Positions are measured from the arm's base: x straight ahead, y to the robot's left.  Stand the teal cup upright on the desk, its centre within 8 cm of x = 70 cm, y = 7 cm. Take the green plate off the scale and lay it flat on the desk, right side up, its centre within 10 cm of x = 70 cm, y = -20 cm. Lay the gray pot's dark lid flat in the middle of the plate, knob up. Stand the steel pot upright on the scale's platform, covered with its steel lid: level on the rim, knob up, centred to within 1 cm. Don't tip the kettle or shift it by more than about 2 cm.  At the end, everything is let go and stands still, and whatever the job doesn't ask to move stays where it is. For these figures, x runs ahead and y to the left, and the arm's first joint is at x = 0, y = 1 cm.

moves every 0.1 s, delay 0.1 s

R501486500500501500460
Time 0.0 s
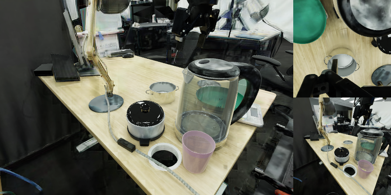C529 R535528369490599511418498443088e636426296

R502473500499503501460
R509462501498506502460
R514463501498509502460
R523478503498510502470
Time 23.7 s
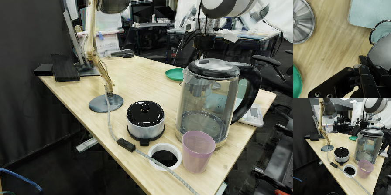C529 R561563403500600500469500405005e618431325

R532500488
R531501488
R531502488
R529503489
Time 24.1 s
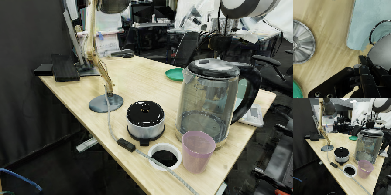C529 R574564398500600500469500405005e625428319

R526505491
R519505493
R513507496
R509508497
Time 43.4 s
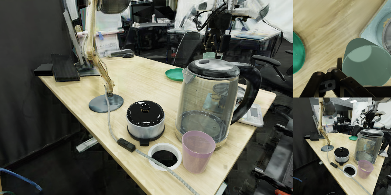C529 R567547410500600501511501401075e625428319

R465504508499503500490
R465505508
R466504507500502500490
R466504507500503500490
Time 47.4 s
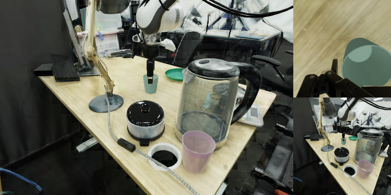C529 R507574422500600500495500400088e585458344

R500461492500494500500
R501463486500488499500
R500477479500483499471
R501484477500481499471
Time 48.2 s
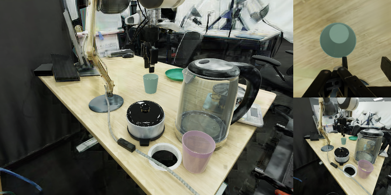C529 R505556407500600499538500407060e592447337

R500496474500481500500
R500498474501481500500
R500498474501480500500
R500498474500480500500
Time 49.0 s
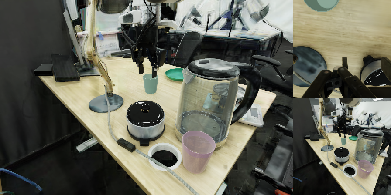C529 R503554385500600499582499443060e597440329

R500498474501481501500
R500499473501481500500
R500499474500481500500
R499498475500481500500
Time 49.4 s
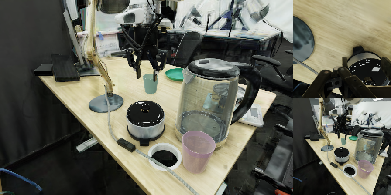C529 R502553374500600500595500468060e600438325

R500498475500480500500
R500498473501480500500
R500499474500482500500
R500499478500485500500
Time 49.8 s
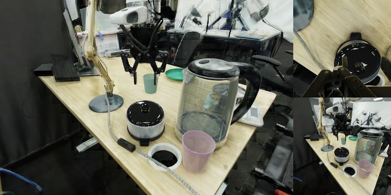C529 R501553363500600499600500496060e601436322

R501499484500488500500
R500499487500493500500
R501499489501496500500
R501499491
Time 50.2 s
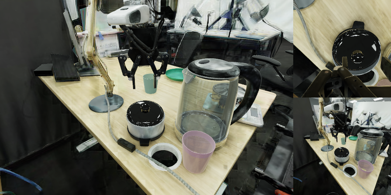C529 R501552357500600499600500508060e602435320

R501499492501498500500
R501500493500498500500
R501500493500497500500
R501500493
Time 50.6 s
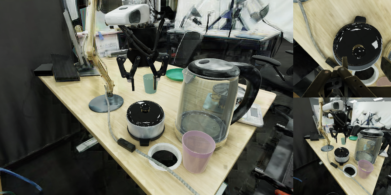C529 R501552354500600499599500511060e603435319

R501499494
R501500496
hold
hold
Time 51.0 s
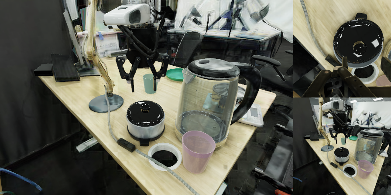C529 R501552353500600500599500511060e602435319

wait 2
R501512501
R501524502
R501534503
R500533503
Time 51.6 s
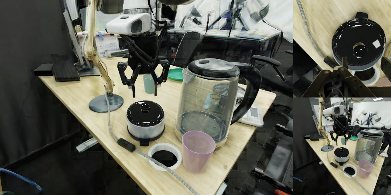C529 R501560353500600499599500511060e600436321

R499524502
R499518502
R499508502501499500460
R500502501501499500460
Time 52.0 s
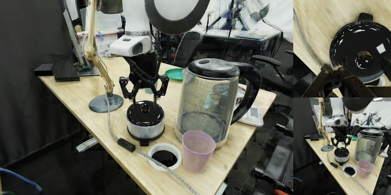C529 R501568353500600499599500512056e597438323

R500499500500499500460
R501501501500500500460
R501501501500500500463
R500501501500500500470
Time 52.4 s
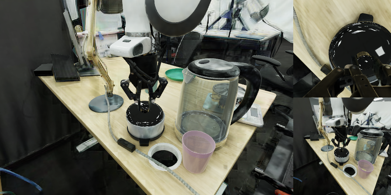C529 R501568353500600500599500512029e597438323

R501493500500500500471
R500484500500500500471
R501471500
R501465499
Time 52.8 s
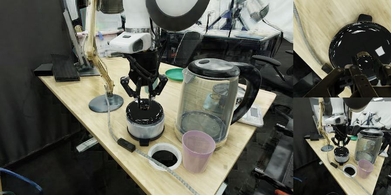C529 R501562354500600500599500512029e599437322

R501478499
R500494500
R500504500
R499501501
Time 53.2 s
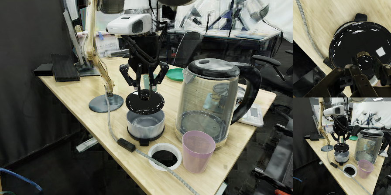C529 R501557353500600500599500512029e602435320

R499498500
hold
hold
hold
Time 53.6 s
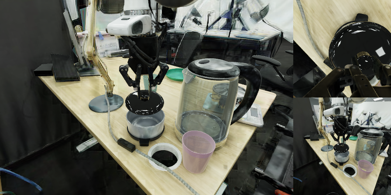C529 R501557353500600500599500512029e602435320

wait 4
R503491507500501500490
R506482514500502500490
R512482525500507500490
R514489528499510501490
R515499531499514501490
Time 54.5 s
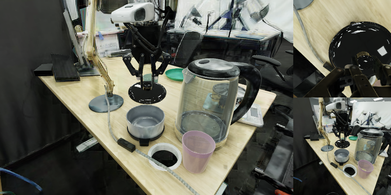C529 R505551362500600499600500503029e605434320

R514500531499517502490
R513500530499518502490
R513501530499518502490
R514503530499518502490
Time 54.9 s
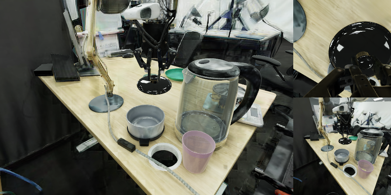C529 R511551376497600498597502477029e606434323

R513504530499519502490
R513504530499519502490
R513503531500518502490
R512502531500518502490
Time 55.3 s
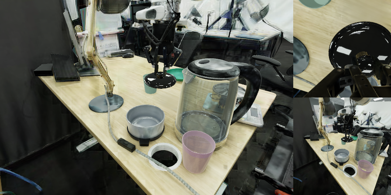C529 R517552389495600498587504451029e607435326

R513503531499519502490
R513503531499519502490
R513503532499518502490
R512503531499518501490
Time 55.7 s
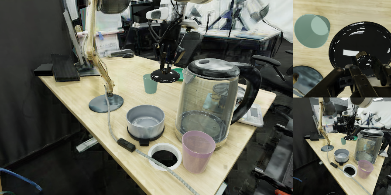C529 R523554402492600499570505429029e607436330

R511503531499518501490
R512503532499518502490
R513503531499519502490
R513503532499519502490
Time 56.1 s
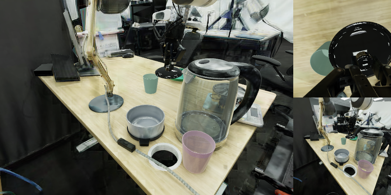C529 R528555415490599500548505412029e606438335

R512503531500518501490
R512503532500518502490
R513503532499519502490
R513503532499519502490
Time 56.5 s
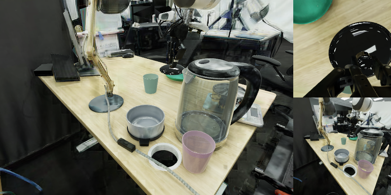C529 R534556428488599502522505403029e606441339

R512502532499518501490
R512502531499518501490
R513502532499518502490
R513503532499519502490
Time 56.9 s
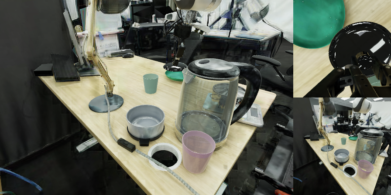C529 R540557441486599504495503400029e605444345

R512503531499519501490
R512504531499518501490
R512506532499518501490
R513510531499518502490
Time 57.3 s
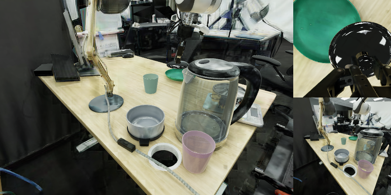C529 R545559454486599506468502405029e603450351

R512513530500519501490
R510518526500517501490
R509521525500516501490
R505525518500511502490
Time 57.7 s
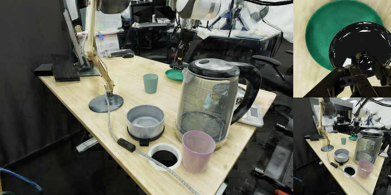C529 R550567465486599509445500417029e601456357

R504524514500507501490
R501519507500504501490
R500514505
R500512502
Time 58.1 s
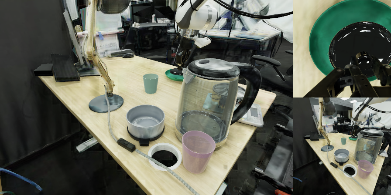C529 R552575468486599509439499421029e600462361

R499512501
R499510501501501500490
R499505502
R500504501
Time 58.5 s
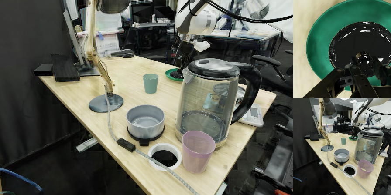C529 R552580468486599510439499421029e599464362

R499505501
R499508501
R499506501
R499503501
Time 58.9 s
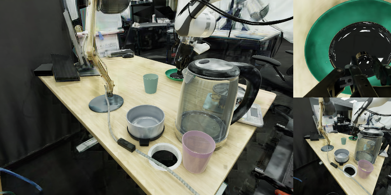C529 R552582468487599510439499421029e599465363

R500502501
R500502501500500500527
R500502501500500500527
R500502501500500500527
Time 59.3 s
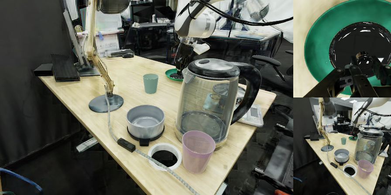C529 R552583469487599509439499421037e599466363

R499500501500500500519
R499499501501500501510
hold
hold
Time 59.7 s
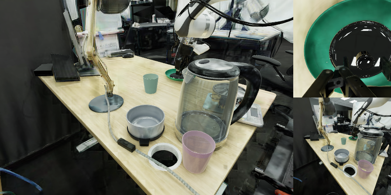C529 R551583469486599510439499421056e599466363

hold
hold
hold
hold
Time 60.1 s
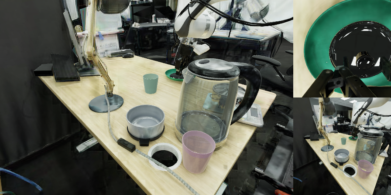C529 R551583469486598510439499421056e599465362

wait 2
R501487499
R503475498
R504459495499500499532
R504453493499500499532
R504454491500500499530
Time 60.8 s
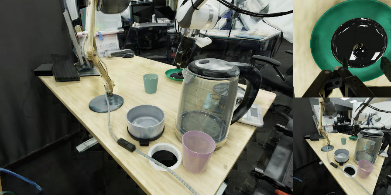C529 R552568468485598510439499421068e602458359

R507458487500500499520
R507478491500501499512
R503494497
R500506501
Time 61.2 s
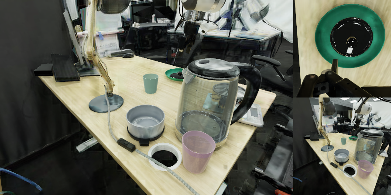C529 R554557464485598510439499421088e604451353

R500504502
R500498501
hold
hold
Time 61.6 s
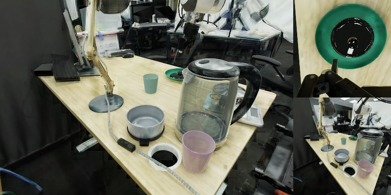C529 R554557465486598510438499421088e604452354

hold
hold
hold
hold
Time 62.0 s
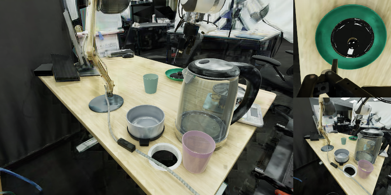C529 R554558465486598510438499421088e604452354

hold
hold
hold
hold
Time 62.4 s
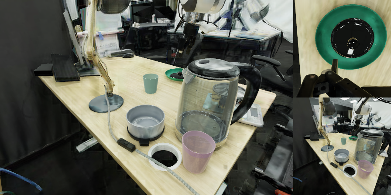C529 R554558465486598510438499421088e604452354

hold
hold
hold
hold
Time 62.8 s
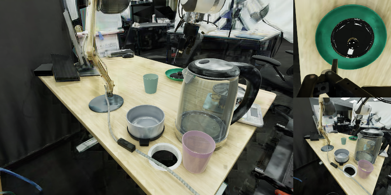C529 R554558465486598510438499421088e604452354

done
